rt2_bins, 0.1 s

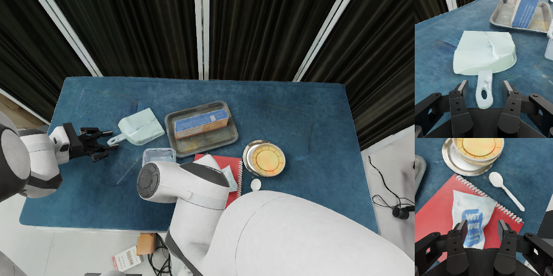R 318 -64 100, 14 -46 -88, -86 -49 13, 45. L 496 327 24, 45 -69 -57, -84 -55 0, 50. Camera 178 -24 843, 38 -1 -93, 2 -100 1

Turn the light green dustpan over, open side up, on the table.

0 127 120 126 140 141 146 198 128 128 128 127 128 129 226
